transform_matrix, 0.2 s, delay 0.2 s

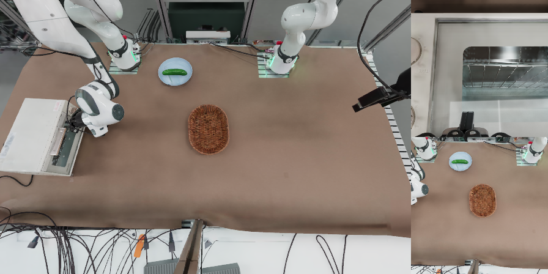R 511 -149 162, -3 -92 -39, 100 -4 2, 0. Camera 843 543 923, -32 -1 -95, 0 100 0
matrix: 0.033 0.999 -0.028 0.511 0.387 -0.039 -0.921 -0.149 -0.921 0.020 -0.388 0.162; gripper: 0.000

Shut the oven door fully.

matrix: 0.016 0.999 -0.045 0.500 0.376 -0.047 -0.925 -0.140 -0.926 -0.002 -0.377 0.187; gripper: 0.040
